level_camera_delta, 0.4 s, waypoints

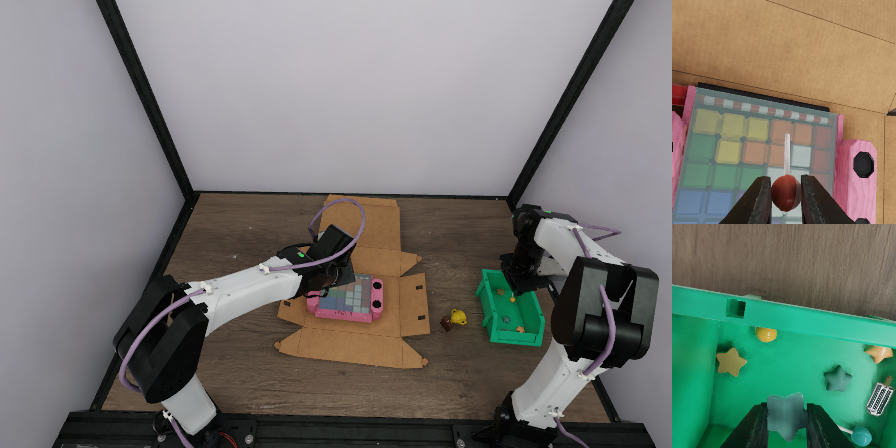R 468 718 444, 22 98 -2, 9 -4 -100, 16. L 19 680 468, 28 78 56, 93 -35 2, 13. Camera 804, 1 73 68, 100 -1 0

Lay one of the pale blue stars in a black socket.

R501484499504499499497 L474505500463465493496
